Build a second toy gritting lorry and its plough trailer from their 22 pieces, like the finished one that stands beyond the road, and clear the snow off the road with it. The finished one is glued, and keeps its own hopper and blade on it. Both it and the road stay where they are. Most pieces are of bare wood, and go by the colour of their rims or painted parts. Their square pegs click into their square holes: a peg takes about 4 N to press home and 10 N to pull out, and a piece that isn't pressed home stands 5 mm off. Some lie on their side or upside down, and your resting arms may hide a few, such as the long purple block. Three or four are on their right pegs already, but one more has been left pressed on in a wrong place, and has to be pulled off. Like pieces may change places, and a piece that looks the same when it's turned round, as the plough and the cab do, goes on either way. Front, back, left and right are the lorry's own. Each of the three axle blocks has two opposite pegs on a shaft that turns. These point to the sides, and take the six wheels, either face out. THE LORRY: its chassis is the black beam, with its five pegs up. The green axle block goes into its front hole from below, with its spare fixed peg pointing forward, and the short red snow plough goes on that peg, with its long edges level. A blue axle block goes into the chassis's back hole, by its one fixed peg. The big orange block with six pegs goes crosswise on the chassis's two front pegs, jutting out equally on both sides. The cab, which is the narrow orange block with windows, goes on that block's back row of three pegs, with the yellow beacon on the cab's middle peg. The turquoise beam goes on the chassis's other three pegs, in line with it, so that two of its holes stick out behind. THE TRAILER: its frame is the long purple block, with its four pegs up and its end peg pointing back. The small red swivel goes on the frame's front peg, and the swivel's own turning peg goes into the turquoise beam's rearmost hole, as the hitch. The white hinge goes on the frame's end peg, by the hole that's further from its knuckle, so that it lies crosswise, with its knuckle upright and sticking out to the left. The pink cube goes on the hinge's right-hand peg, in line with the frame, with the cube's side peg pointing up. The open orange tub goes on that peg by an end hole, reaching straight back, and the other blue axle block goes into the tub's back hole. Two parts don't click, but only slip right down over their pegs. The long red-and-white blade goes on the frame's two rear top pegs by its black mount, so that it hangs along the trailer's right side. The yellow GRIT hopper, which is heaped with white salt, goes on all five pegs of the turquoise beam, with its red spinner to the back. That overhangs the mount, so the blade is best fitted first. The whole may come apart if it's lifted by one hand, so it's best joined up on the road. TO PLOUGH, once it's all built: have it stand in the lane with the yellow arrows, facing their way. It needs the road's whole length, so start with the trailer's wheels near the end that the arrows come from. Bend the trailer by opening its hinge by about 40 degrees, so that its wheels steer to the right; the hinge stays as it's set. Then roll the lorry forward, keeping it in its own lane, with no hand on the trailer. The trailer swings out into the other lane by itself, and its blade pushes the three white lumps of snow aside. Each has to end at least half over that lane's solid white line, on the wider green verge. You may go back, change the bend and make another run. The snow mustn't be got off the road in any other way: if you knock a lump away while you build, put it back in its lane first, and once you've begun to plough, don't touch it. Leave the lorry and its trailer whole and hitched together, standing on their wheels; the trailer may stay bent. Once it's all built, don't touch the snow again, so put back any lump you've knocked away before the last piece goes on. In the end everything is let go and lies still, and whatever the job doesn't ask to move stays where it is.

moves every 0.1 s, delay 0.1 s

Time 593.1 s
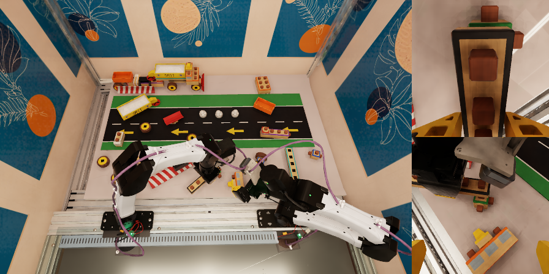C560 R532699323439563548562500579092 L501721331497600497567500426031

L504494497
L504494497
L504494497
L503494497
L503494499
L502495500
L502495500
